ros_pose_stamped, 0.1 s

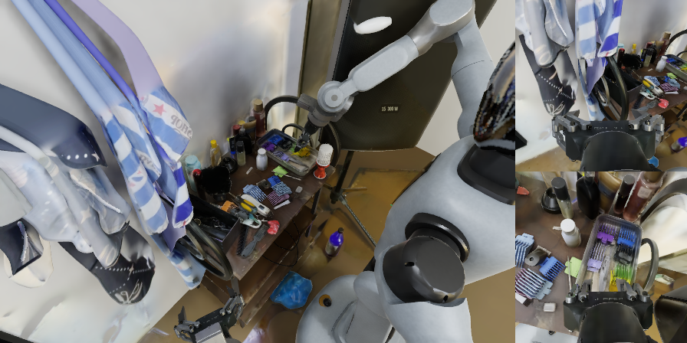R 515 -160 100, 33 2 -94, 32 -94 9, 46. L 295 467 223, 74 -30 -60, -35 -93 3, 102. Camera 61 533 917, 45 -46 -77, -72 -69 0
right_pose: {position: {x: 0.5153, y: -0.1597, z: 0.1004}, orientation: {x: 0.971, y: 0.166, z: 0.168, w: 0.019}}
right_gripper: {position: 0.0463}
left_pose: {position: {x: 0.2955, y: 0.4667, z: 0.2234}, orientation: {x: 0.881, y: -0.154, z: 0.437, w: 0.095}}
left_gripper: {position: 0.1018}

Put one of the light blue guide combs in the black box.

right_pose: {position: {x: 0.5164, y: -0.1575, z: 0.1140}, orientation: {x: 0.969, y: 0.187, z: 0.160, w: 0.009}}
right_gripper: {position: 0.0464}
